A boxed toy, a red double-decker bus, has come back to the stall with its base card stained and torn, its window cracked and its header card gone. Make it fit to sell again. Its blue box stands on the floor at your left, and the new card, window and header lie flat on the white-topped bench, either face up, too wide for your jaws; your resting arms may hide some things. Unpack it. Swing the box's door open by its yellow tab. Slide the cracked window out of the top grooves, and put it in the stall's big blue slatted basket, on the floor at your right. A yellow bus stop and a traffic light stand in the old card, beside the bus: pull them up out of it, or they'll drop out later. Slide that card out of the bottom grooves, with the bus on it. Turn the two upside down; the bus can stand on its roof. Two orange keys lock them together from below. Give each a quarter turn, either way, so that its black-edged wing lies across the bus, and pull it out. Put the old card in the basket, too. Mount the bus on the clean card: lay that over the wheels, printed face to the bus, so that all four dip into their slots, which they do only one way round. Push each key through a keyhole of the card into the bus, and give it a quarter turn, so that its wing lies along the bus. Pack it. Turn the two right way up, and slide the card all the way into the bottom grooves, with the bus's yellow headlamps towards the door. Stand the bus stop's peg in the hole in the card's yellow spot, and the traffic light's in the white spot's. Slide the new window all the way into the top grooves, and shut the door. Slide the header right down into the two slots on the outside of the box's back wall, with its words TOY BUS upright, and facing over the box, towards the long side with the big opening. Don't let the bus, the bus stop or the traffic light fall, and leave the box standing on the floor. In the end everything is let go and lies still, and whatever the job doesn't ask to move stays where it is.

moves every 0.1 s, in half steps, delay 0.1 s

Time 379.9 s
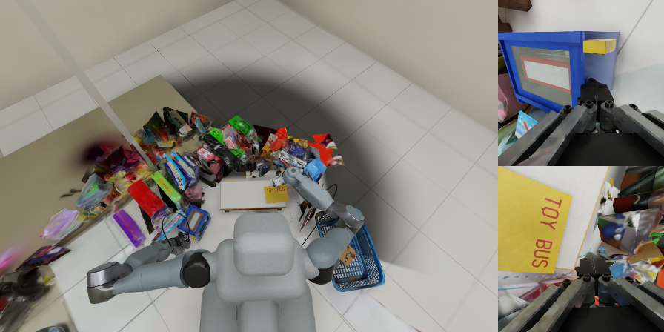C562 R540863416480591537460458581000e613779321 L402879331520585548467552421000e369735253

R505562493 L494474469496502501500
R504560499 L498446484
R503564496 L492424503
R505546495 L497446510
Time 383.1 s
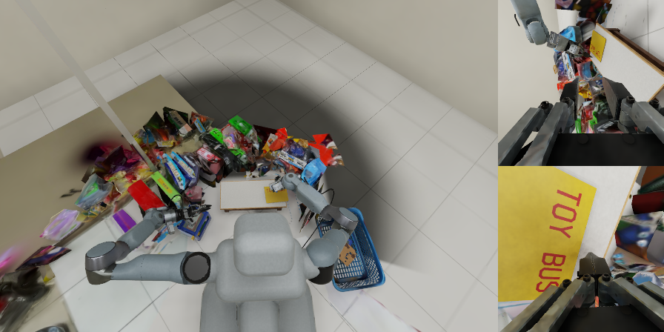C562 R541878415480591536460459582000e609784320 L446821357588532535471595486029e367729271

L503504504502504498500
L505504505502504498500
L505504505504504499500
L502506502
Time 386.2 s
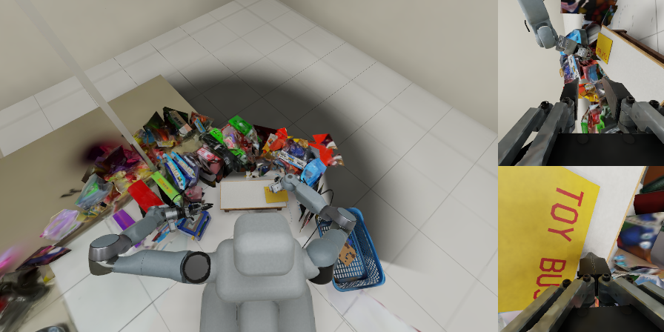C562 R540881416480591537460458581000e608785320 L448821358590530533472596490029e368729277

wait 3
R501502494
R500502488
R500502484498498498500
R500502482
R503502466
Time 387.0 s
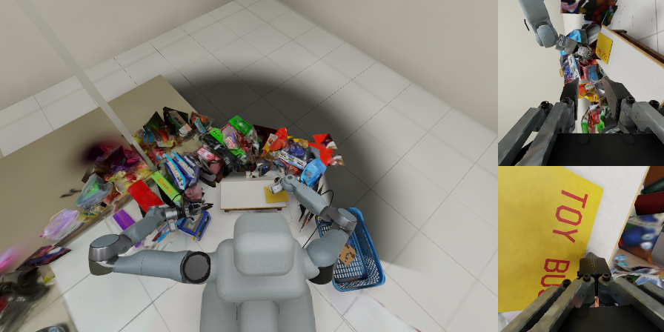C562 R541881414481591537459459581000e609785319 L448821358590530533472596490029e368729277

R505502448
R501502462
R499502466
R501502462
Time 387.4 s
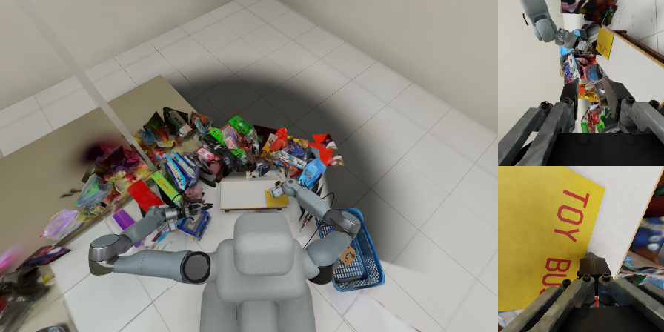C562 R542881407481591537459459581000e613784315 L448821358590530533472596490029e368729277

R501502462
R499502476
R499502480
R501502478
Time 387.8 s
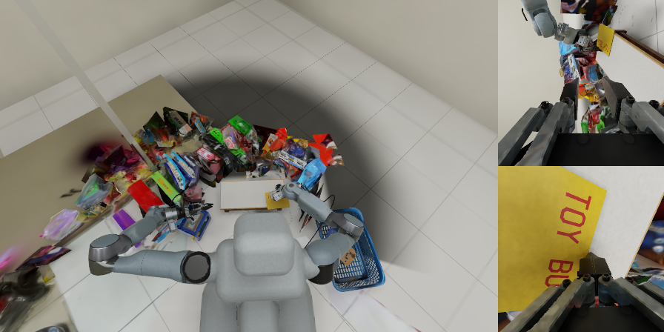C562 R542881402481591537459459581000e615784313 L448821358590530533472596490029e368729277

R501502478
R501502480
R501502480
R501502480
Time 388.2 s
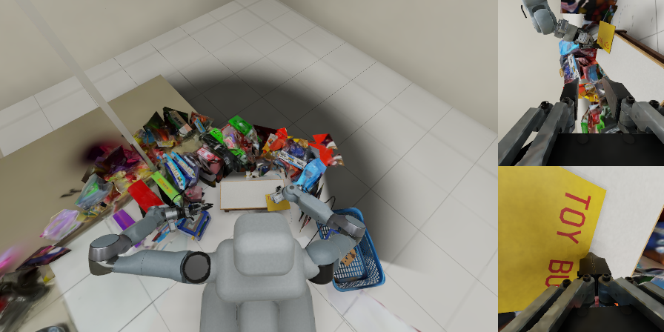C562 R542881399481591537459459581000e617784311 L448821358590530533472596490029e368729277

R500502482
R500502488
R499502494
R499502496
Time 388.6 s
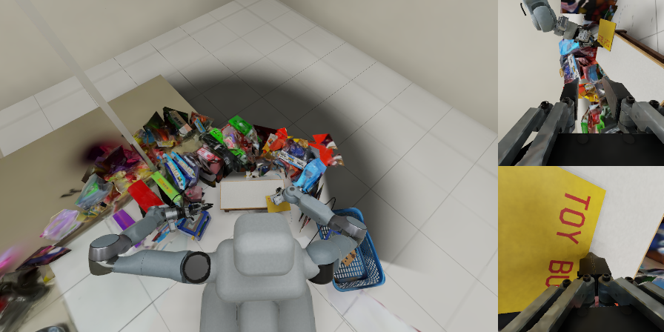C562 R542881397481591537459459581000e618783310 L448821358590530533472596490029e368729277

R499502496
R499502496
R499502496
R501502496
R501502496
R499502496
R499502496
R501502496
R501502496
R501502496
R501502496
R500502498
R500502498
hold
R499492506
R498482514
R499438508
R498396502
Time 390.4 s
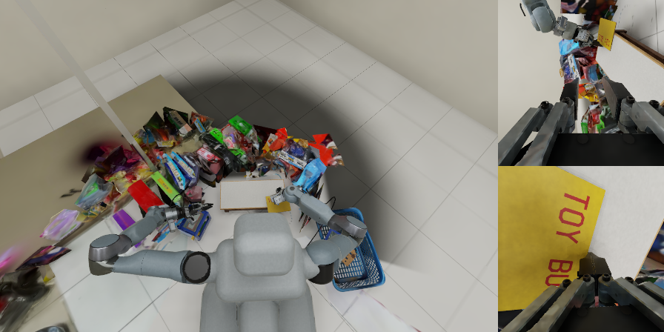C562 R543878396482592534458461582000e620782308 L448821358590530533472596490029e368729277

R492402483519500511523
R485428460530498518523
R490472428530498518526
R487484434532498518512
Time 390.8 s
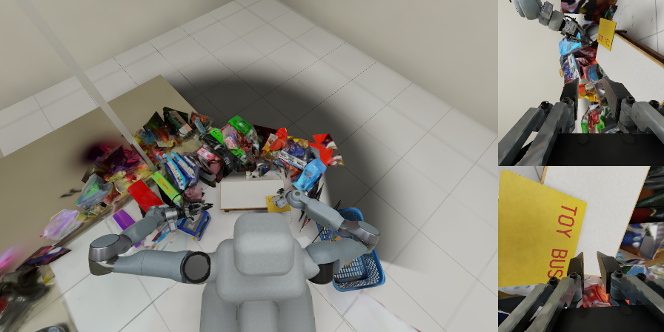C562 R542863389473583550463444574024e629776298 L448821358590530533472596490029e368729277

R489494432532498518506
R492498436532498516500
R494504439530498516500
R494508443530498518500
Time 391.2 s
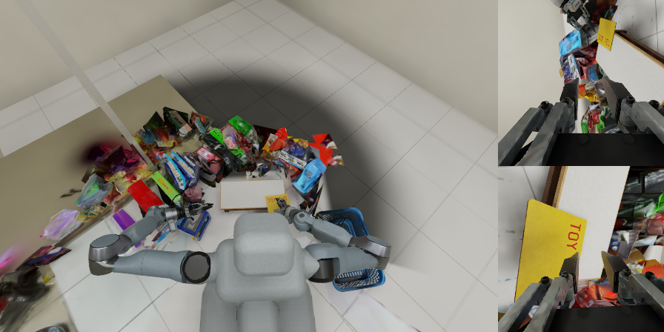C562 R539862377462564567471423557030e635773283 L448821358590530533472596490029e368729277

R497514449530500516500
R500520452530500516500
R498522455530500516500e479536449
R501526460530500514500e470544450
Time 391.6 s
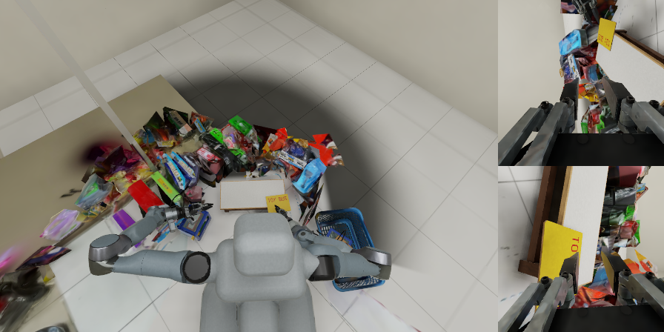C562 R537864367454541579482409536030e633777274 L448821358590530533472596490029e368729277

R502528468530502516500
R504530472530502516500
R503532476532500514500
R505536478532500514500
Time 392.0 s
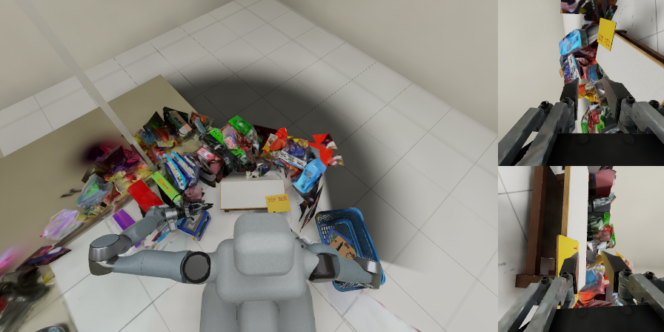C562 R535868359450514585495401514030e623788267 L448821358590530533472596490029e368729277

R507558495523502509500
R507576511516502504500
R508556519512502502500
R500528532
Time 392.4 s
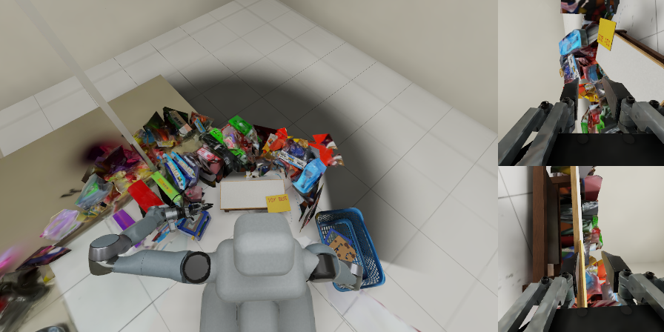C562 R535879358450500586502400501030e611799267 L448821358590530533472596490029e368729277

R488506545
R477492553
R477492553
R487492535
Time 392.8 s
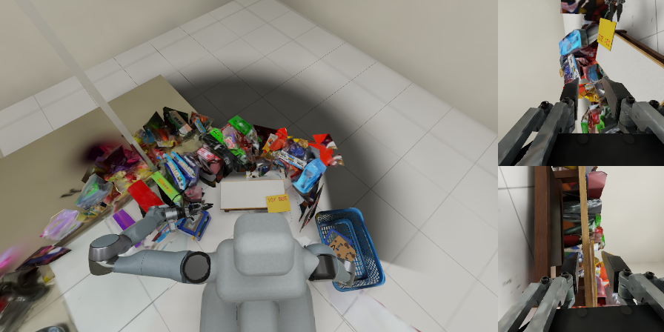C562 R531881366450501586501400501030e606803270 L448821358590530533472596490029e368729277

R496492516
R501494506502500500470
R501494506502500500470
R501494506502500500481
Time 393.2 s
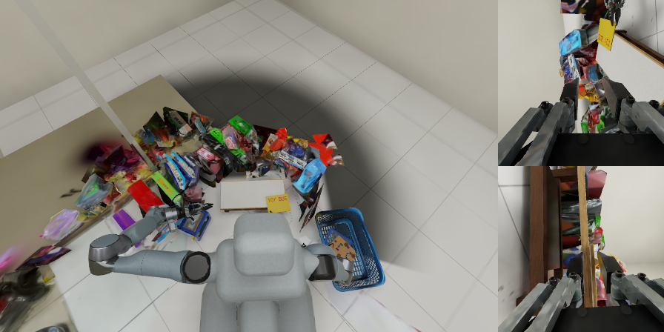C562 R531880367450500586502400501003e606803271 L448821358590530533472596490029e368729277

R501496506
R501498506
R501498506
R503498504
R501498504
R501498504
R501498504
R495456495500498498498
R486414486500494498498
R455396472502482502497
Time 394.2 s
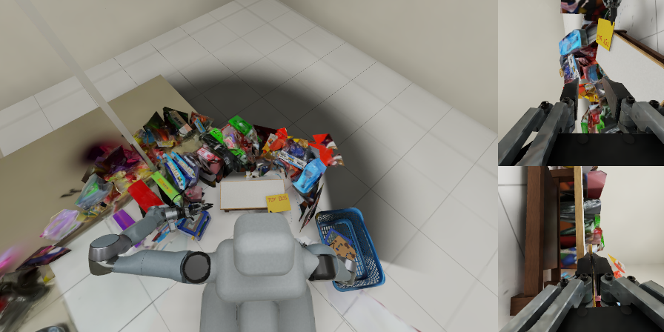C562 R531874367448502586499400501003e611800271 L448821358590530533472596490029e368729277

R424404464501472504497
R416412462501468504497
R420414467501468504497
R420416467501466504497
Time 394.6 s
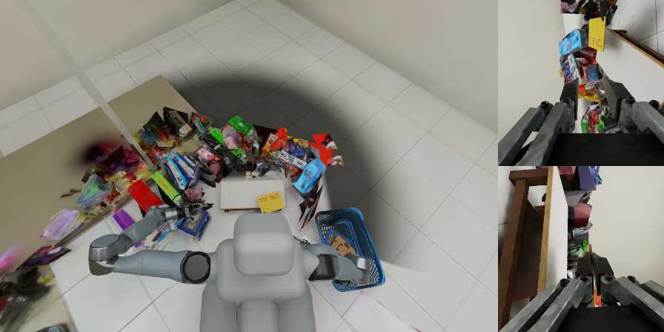C562 R516857359431502572500400502004e621791273 L448821358590530533472596490029e368729277

R418418467502466502497
R418420467502466502497
R416420464503466504497
R416424464504466503497
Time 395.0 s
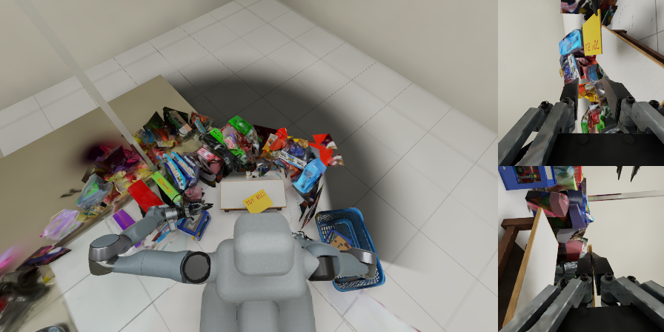C562 R499843351415501553500400502004e626786279 L448821358590530533472596490029e368729277

R414430462502464502497
R426438468502468502497
R437450475502474502497
R445458476502478502497
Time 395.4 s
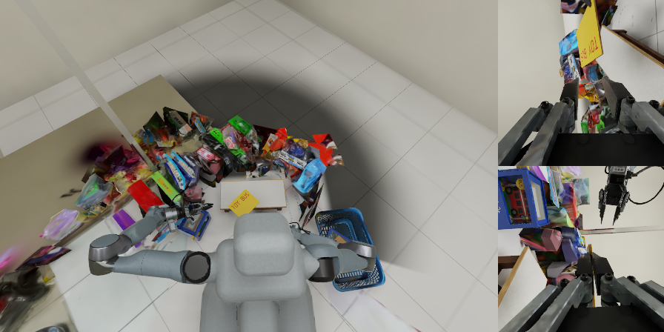C562 R484833344405501532499400502004e625786285 L448821358590530533472596490029e368729277

R464470485502486502497
R471476488502490502497
R469480488502488502497
R469476488502488502497
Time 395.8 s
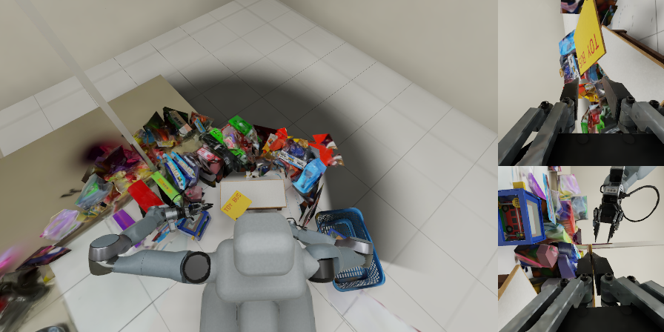C562 R477829340403500522500400502004e624787289 L448821358590530533472596490029e368729277

R477480493502490500497
R481484493502492502497
R484484496
R487490494500496500497
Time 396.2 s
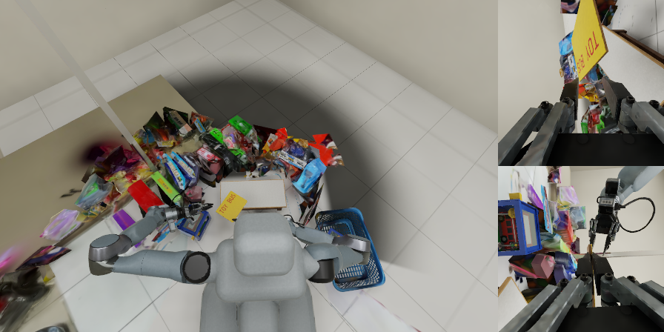C562 R473826339401500517500400501004e622788292 L448821358590530533472596490029e368729277

R487490494500494500497
R485484494502494502497
R486486496502496502497
R492492497
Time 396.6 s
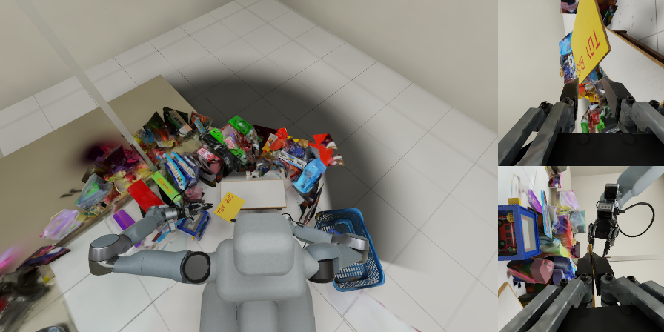C562 R471825338401500514500400501004e621788293 L448821358590530533472596490029e368729277

R496494499
R498494500
R498494500
R498494500
R498494500
R498494500
R500496500
